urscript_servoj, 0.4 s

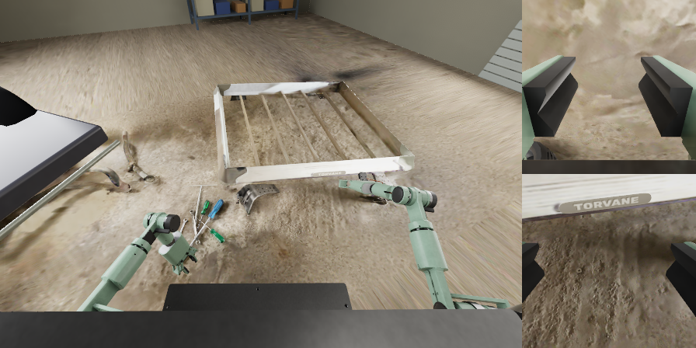R joints 108 -88 -67 -81 14 53 -7, 723 -423 313, 72 2 -69, -2 -100 -5, 75. L joints 69 109 -97 -63 -2 84 -75, 432 296 98, -10 -18 -98, 88 -47 -1, 42. Torso joints 184. Base. Camera 105 -1 1055, 67 -1 -74, -1 -100 1
servoj([1.8791, -1.5345, -1.1715, -1.4066, 0.2434, 0.9337, -0.1260]) # right
rq_move(0) # right
servoj([1.2060, 1.8971, -1.7000, -1.1023, -0.0312, 1.4600, -1.3151]) # left
rq_move(112) # left
set_torso([0.184])
set_base([0.000, 0.000, 0.0000])

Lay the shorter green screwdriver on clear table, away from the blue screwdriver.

rq_move(114) # left
set_base([0.017, 0.010, -0.0400])
